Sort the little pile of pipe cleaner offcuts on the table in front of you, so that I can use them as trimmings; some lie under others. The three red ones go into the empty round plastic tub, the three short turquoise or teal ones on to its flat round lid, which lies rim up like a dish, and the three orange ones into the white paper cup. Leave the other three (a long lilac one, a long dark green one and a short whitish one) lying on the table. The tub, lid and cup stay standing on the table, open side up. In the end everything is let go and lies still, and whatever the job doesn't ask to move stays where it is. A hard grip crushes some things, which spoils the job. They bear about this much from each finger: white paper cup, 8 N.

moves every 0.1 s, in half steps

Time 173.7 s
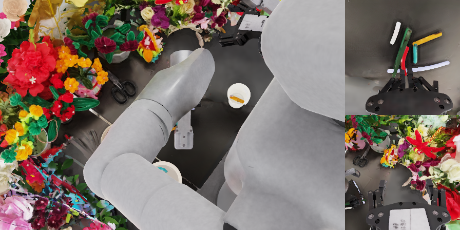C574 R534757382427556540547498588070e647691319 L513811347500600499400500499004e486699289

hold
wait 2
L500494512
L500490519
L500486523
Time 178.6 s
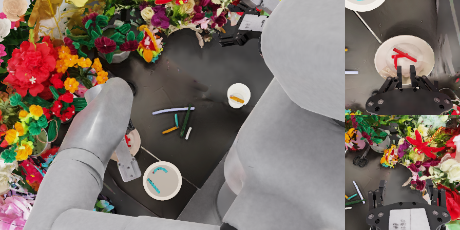C574 R534757382427556540547498588070e647691319 L473803327500600500407500463014e465690265

L527468509498512501500
L550474523502516499500
L563488529502514499500
L567496529500512500500
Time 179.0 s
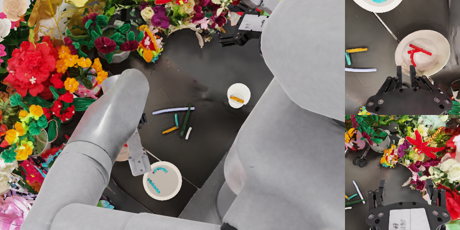C574 R534757382427556540547498588070e647691319 L482800331499600500404499472014e466690267

L569500528500512500500
L572500528502512499500
L570500525501512497500
L564504524499510498500
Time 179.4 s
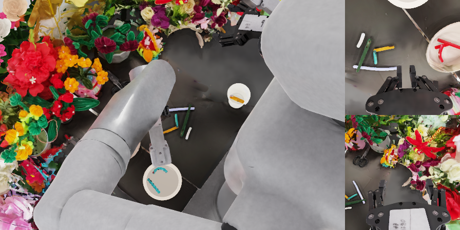C574 R534757382427556540547498588070e647691319 L495800336500600500402500479014e470693273

L553508521500510500500
L547510518500508500500
L535510514500506500500
L529506513
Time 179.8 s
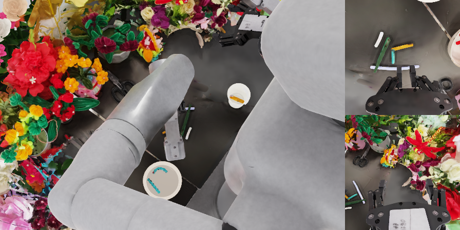C574 R534757382427556540547498588070e647691319 L504801339500600500401500484014e474695278

L521508508500506500500
L516510507500506500500
L512510504500506500500
L512510504
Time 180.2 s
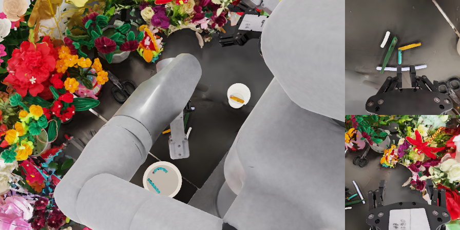C574 R534757382427556540547498588070e647691319 L507803340500600500401500487014e476696280

L512510504498504501500
L510510505500506500500
L510508505
L504504500e509510499
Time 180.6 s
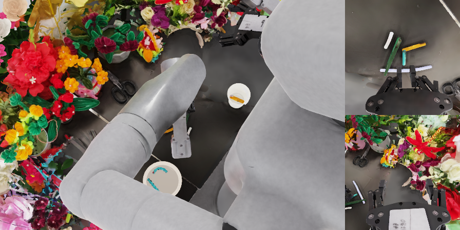C574 R534757382427556540547498588070e647691319 L509804341500600500400500490014e478697281

Le508508497
hold
hold
hold
L499520503
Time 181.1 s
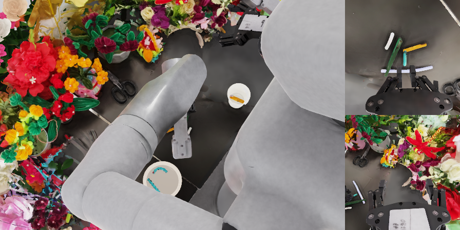C574 R534757382427556540547498588070e647691319 L509805341500600501400500490014e479698281

L499542503499502498500
L499544498
L498532497
L499518498
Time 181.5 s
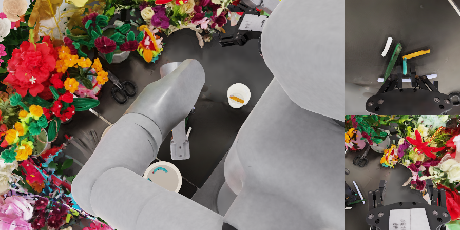C574 R534757382427556540547498588070e647691319 L509811341501600500400501491014e482699283

L501512497
L502510499499500503492e511512495
L502510499499500503492e511514495
L506504501499498498495
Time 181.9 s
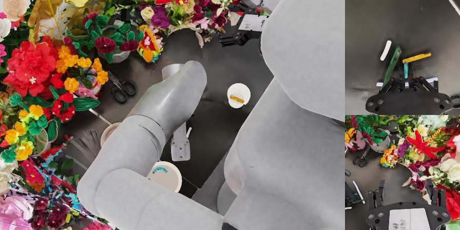C574 R534757382427556540547498588070e647691319 L508813341499600500400499491005e484701282

L503502501
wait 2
L502502499500500500506
L502492499
L502482499
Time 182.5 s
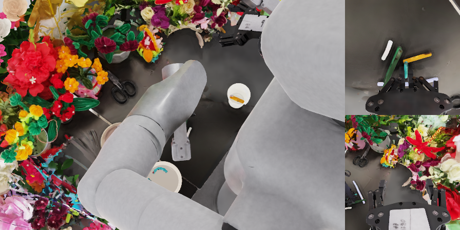C574 R534757382427556540547498588070e647691319 L509813341500600499400500491005e483701282

L499468498
L496460498
L495458492
L494460487
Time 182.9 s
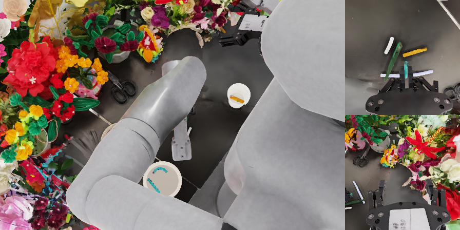C574 R534757382427556540547498588070e647691319 L509805339500600499400500491005e479699279

L495476492
L497492499
hold
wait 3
L496500486500486500500
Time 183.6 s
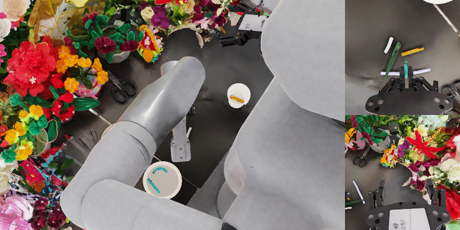C574 R534757382427556540547498588070e647691319 L508804338500600500401500489005e477699276

L494502471500472500500
L493506448500464500500
L493506436502464499500
L492508430501466497500
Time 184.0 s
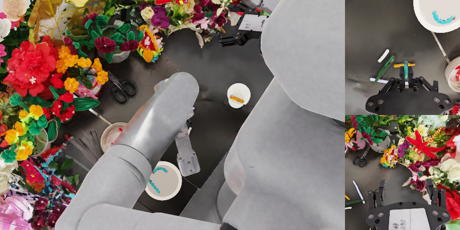C574 R534757382427556540547498588070e647691319 L506804329499600500406500466005e475701266

L492508430499466498500
L493506431499464498500
L494506433499464498500
L491508433499464498500
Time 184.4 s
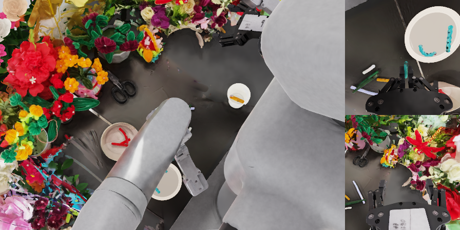C574 R534757382427556540547498588070e647691319 L503806316500600500418500443005e474702253

L494506438499468498500
L498504454499480498500
L498506466500484500500
L497506469500482500500
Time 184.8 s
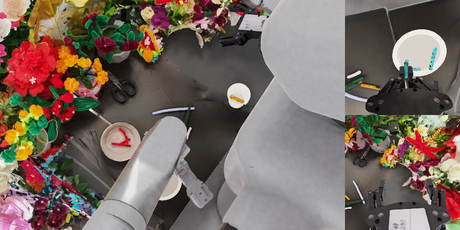C574 R534757382427556540547498588070e647691319 L502807307500600500428500431005e474702244

L499506468499484498500
L499504475499488498500
L499504479500490500500
L500508486500486500500
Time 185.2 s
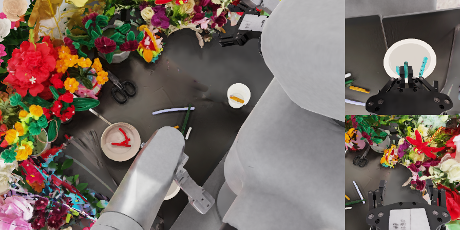C574 R534757382427556540547498588070e647691319 L501807303500600500434500425005e474701240

L502510487500484500500
L500512488500484500500
L499512487499484498500
L499510491499488498500e499498498
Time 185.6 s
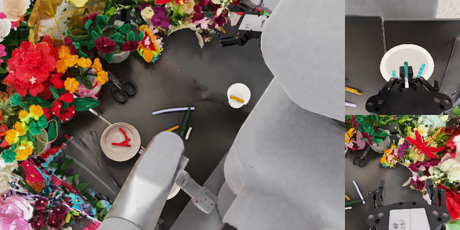C574 R534757382427556540547498588070e647691319 L501810301500600500443501418005e476702238

L499506494500494500514e496496505
L500504496498498501510
L501502497498500501507
hold
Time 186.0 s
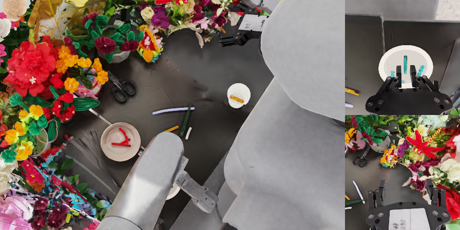C574 R534757382427556540547498588070e647691319 L501810301500600500445500417015e475702238

hold
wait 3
L501490506500484500500
L501478513500468500500
L507476538502462499500
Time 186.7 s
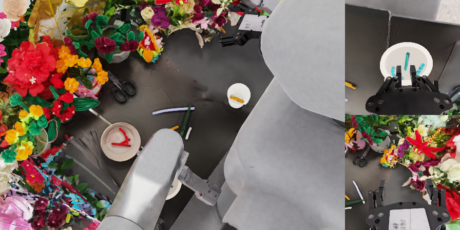C574 R534757382427556540547498588070e647691319 L501808302499600499457499410015e476703239

L508480551502460499500
L510484562502460499500
L509488560502462499500
L510490562502462499500e511514548
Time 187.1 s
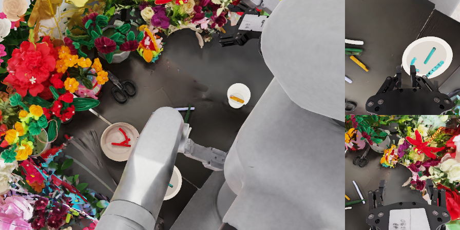C574 R534757382427556540547498588070e647691319 L503805313500600500485500401015e480707245

L509492560502460499500e508510551
L503492562500462500500
L506494555500466500500
L505496539502478499500
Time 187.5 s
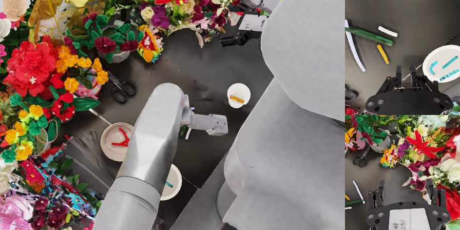C574 R534757382427556540547498588070e647691319 L504804324500600500509500400015e482709254

L508500528501482497500e500498531
L502502527500480500500e497494533
L498500532501484502500
L503502524500486500500
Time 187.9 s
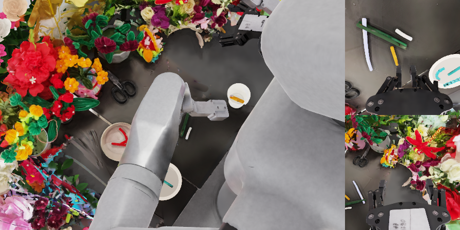C574 R534757382427556540547498588070e647691319 L504804329500600500522500402015e483709259

L502502518500488500500
L502502515500486500500e498496520
L504502514500482500500e495494519
L498502515501484502500
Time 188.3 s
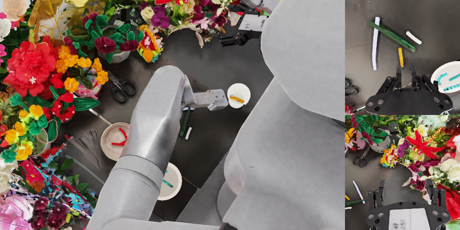C574 R534757382427556540547498588070e647691319 L505804332500600500533500405015e483709262

L502504515500484500500
L502502511500486500500
L504500507502494499500
Le492494503
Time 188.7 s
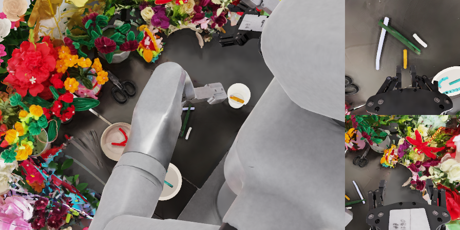C574 R534757382427556540547498588070e647691319 L505805334500600500539500408015e484709264

Le492494503
L494500499
hold
hold
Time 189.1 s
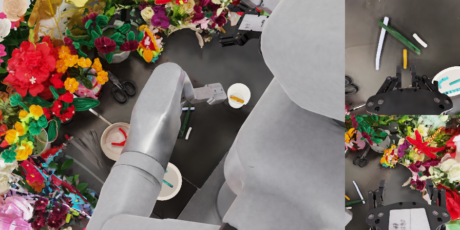C574 R534757382427556540547498588070e647691319 L505805334500600500539500408015e484709264

hold
hold
hold
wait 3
L500522500
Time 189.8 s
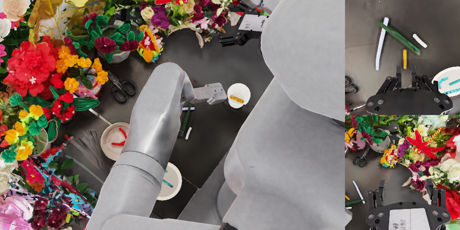C574 R534757382427556540547498588070e647691319 L505805334500600501539501408015e484709264

L500544500
L505544497
L505530497
L503518501
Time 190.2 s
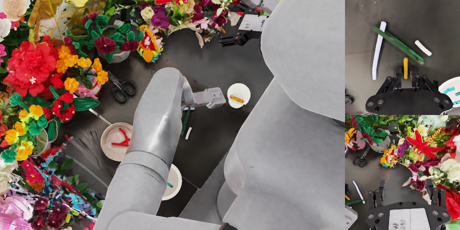C574 R534757382427556540547498588070e647691319 L505812334500600500539500408015e487711265

L503512501
L501508502499498498490
L501508502499498498490
L501504502500498500495
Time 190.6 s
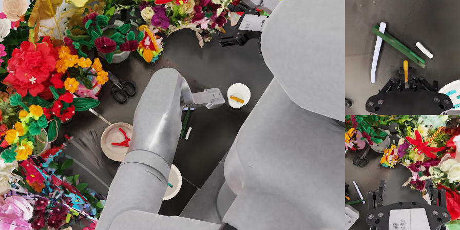C574 R534757382427556540547498588070e647691319 L505814334500600500539500408005e488711266

hold
hold
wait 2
L502492499
L502482499
